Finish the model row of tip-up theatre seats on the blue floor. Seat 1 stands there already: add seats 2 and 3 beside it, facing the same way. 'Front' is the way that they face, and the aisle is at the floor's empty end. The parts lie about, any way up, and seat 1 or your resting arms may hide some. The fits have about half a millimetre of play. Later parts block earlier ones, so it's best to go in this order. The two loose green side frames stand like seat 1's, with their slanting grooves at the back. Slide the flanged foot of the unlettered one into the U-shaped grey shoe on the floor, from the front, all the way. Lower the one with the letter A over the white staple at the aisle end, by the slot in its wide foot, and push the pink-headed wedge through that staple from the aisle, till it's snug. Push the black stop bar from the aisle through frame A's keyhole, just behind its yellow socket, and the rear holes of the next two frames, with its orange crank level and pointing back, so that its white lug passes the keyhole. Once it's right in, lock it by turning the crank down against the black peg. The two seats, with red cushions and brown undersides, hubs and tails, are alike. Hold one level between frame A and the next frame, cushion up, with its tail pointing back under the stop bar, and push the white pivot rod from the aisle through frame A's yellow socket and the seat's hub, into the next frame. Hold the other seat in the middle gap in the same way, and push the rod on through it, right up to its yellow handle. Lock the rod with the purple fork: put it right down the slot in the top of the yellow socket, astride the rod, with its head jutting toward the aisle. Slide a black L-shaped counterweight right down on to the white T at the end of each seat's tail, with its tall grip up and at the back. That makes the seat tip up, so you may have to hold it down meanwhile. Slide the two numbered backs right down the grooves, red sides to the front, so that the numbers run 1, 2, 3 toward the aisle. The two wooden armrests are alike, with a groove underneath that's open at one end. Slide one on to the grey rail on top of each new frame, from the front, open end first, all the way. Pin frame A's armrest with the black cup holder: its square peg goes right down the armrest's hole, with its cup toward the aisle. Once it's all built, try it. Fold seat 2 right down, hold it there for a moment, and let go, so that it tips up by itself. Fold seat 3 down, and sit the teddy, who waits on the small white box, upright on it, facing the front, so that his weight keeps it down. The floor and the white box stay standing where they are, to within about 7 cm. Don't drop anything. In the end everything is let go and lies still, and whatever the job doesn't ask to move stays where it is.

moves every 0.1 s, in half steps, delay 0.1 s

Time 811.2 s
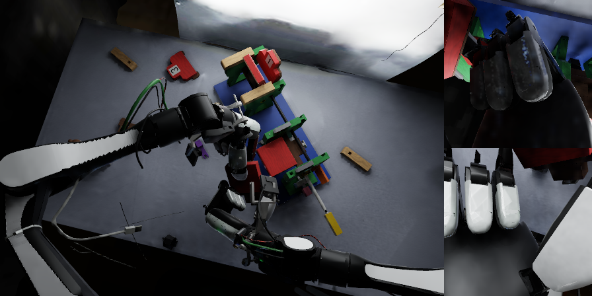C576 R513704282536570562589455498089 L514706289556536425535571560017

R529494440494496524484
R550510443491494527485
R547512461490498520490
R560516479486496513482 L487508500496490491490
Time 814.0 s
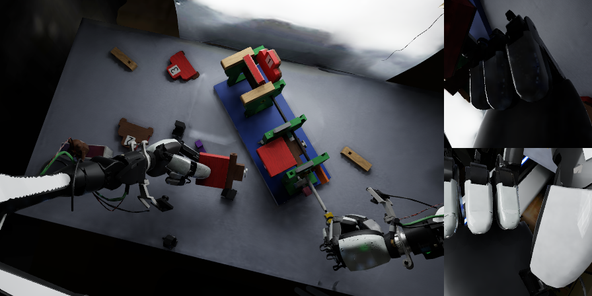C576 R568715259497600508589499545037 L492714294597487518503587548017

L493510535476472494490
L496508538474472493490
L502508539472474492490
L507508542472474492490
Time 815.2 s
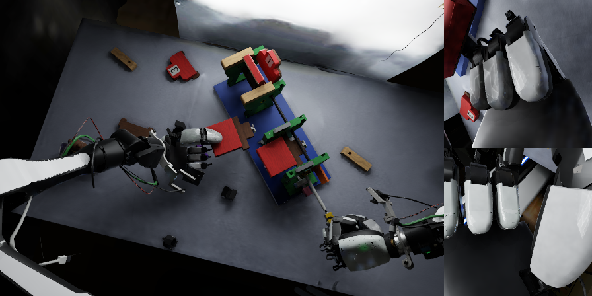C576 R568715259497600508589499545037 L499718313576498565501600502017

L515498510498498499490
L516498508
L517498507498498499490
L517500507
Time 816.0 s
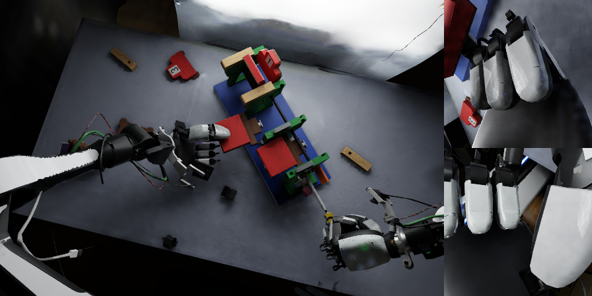C576 R568715259497600508589499545037 L504718315574499567502600500017

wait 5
R500510500
R500520500
R500518500
R500518500
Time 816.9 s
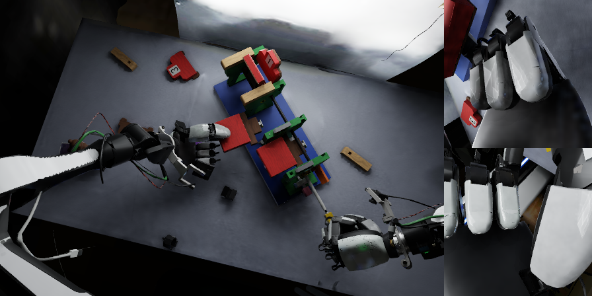C576 R567716259496600508589500545037 L504718315574499567502600500017

R500516500
R501518498
R500512500
R500512500
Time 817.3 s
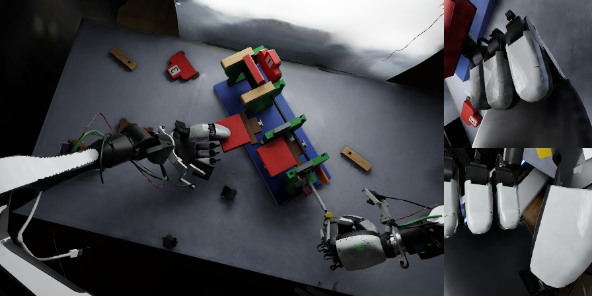C576 R567719259496600508589500545037 L504718315574499567502600500017

R500514500
R503514499
R502508501498502499465
R502502501500502500465
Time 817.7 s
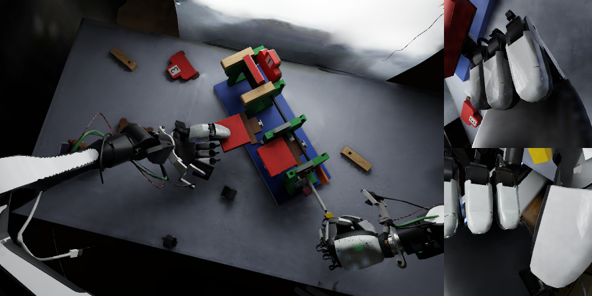C576 R567721259496600508589500545029 L504718315574499567502600500017

R500500500500500500481
R500500500500500500489
R500500500500500500489
R500500500500500500489
R500500500
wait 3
L505500503499500497490
L510500507
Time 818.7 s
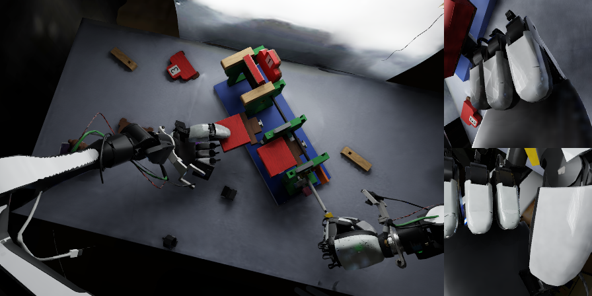C576 R567721259496600508589500545015 L504718315574499567502600500017

L511500513
L510500512
L508500511
L509500509500498500490
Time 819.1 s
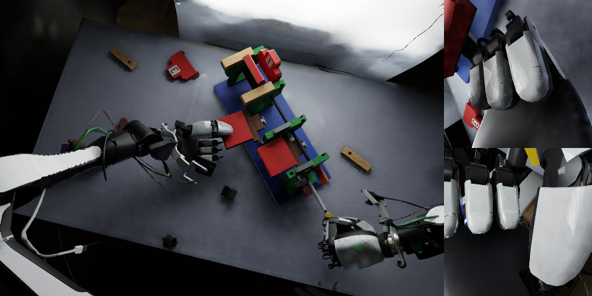C576 R567721259496600508589500545015 L506718317574498567503600500017

L512500504500492500490
L514498498501488498490
L515496492499488497490
L513494493499492497490
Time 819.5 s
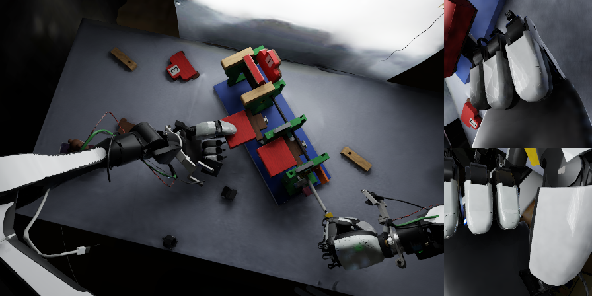C576 R567721259496600508589500545015 L508719318570499571502600499017

L507494495
L505498496
hold
hold
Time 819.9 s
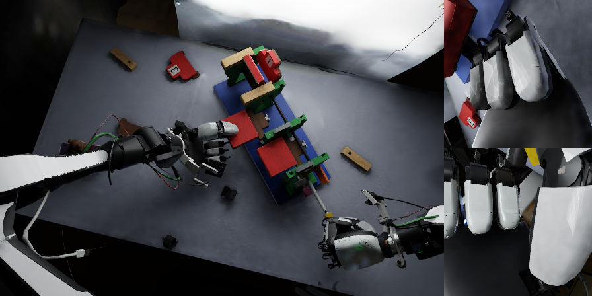C576 R567721259496600508589500545015 L509718317568499573503600499017

L513500505
L527500514500498500490
L534500517
L533500515
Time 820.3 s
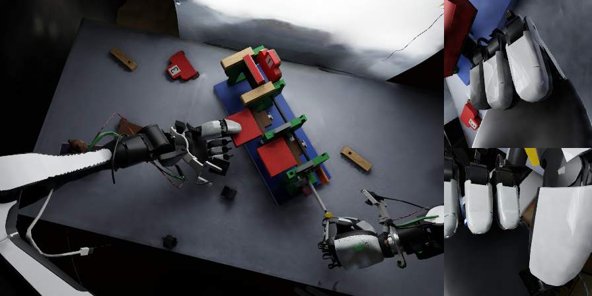C576 R567721259496600508589500545015 L511718319568498574503600499017

L523502512
L520500510500498500490
L516500508
L516498508
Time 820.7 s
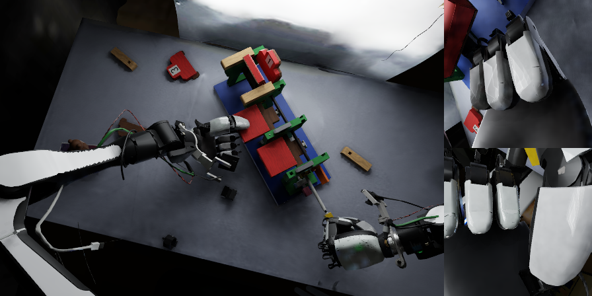C576 R567721259496600508589500545015 L516718321567498574503600499017

L512498506
L511496506
L511496506
L508496506
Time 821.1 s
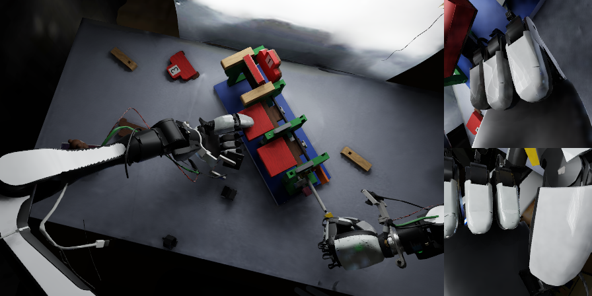C576 R567721259496600508589500545015 L518717322567498574503600499017

L506496505
L503498504
L503498504
L501498503
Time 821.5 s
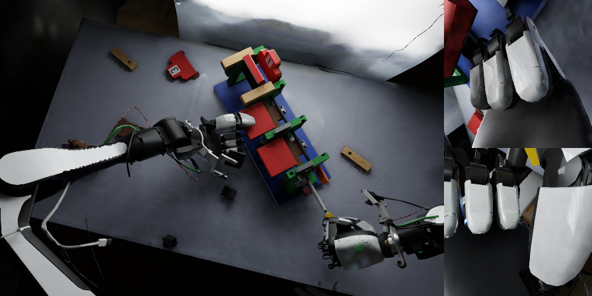C576 R567721259496600508589500545015 L519717322567499574503600499017

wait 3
R496500507 L504498502
R494500515 L503498504
R490500520
R488498523
R486498527
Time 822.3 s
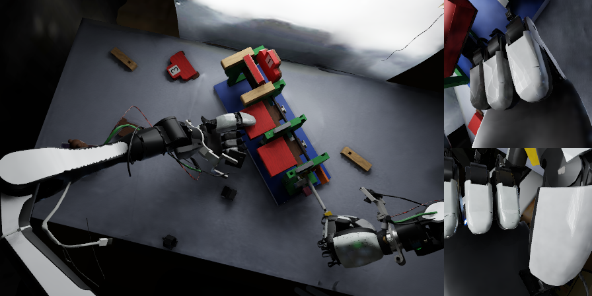C576 R567721260497600506589500545014 L519717323567499574503600500017

R486498527
R486498527
R484498527
R487498525
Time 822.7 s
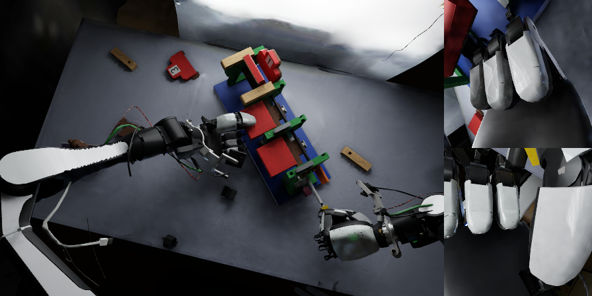C576 R565721263497600506589500545014 L519717323567499574503600500017

R488498523
R490498520
R491498518
R490498520
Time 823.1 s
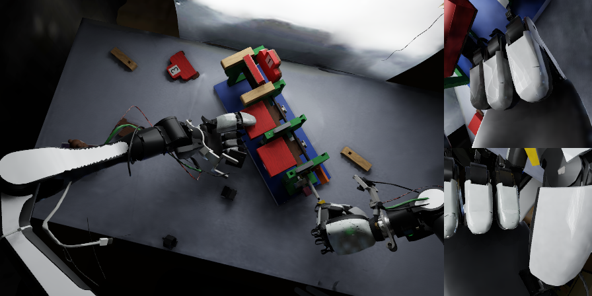C576 R564721266497600506589500545014 L519717323567499574503600500017

R491498518
R493498514
R495498509
R496498507
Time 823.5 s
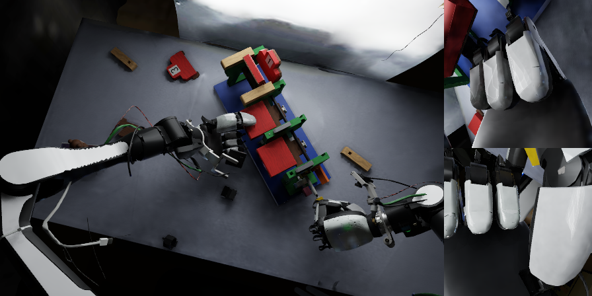C576 R563721268497600506589500545014 L519717323567498574503600500017

R497498505
R497498505
R497498505
R497498505
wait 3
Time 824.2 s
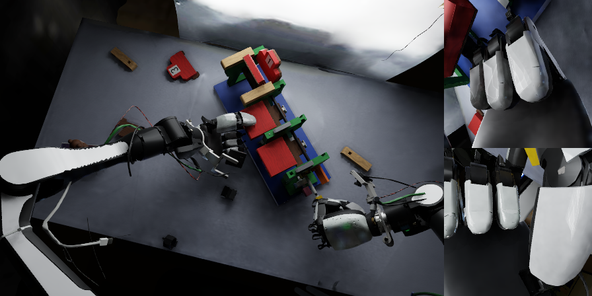C576 R562721269497600507589500545014 L519717323567498574503600500017

R494500511 L500500500500500500526
R491500522 L500500500500500500526
R487500529 L500500500500500500519
R485500533 L495510497499500502513
R485500533 L496510495498500504509
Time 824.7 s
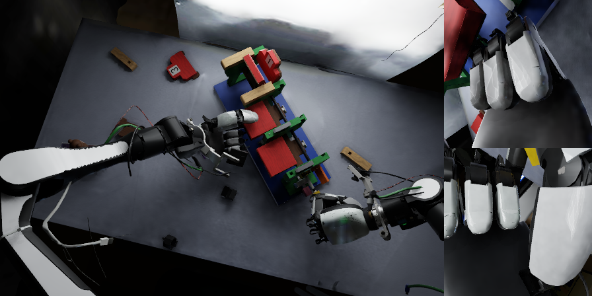C576 R561721272497600506589500545014 L520715323567496574505600501031

R483500532 L496508495498500504507
R485500533 L481506488499500502505
R486500531 L466504483500500500505
R489500526 L462506482499500502505
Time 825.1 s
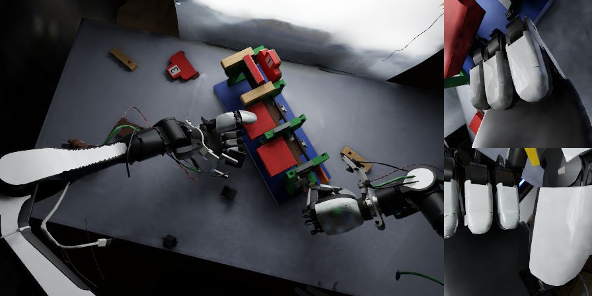C576 R559721277497600506589500546014 L518716322567497574504600500034

R493500519 L474502489499500502505
R495500513 L482500491
R496500512 L483500489
R495500509 L481502488
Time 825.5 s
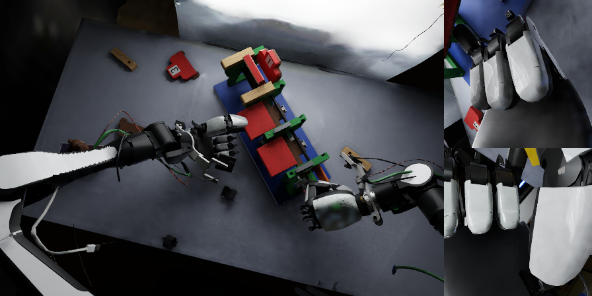C576 R558721279497600506589500546014 L513717320567498574504600500034

R497500510 L482502491
R498500508 L484500492
R498500508 L484500492
R496500507 L484500492
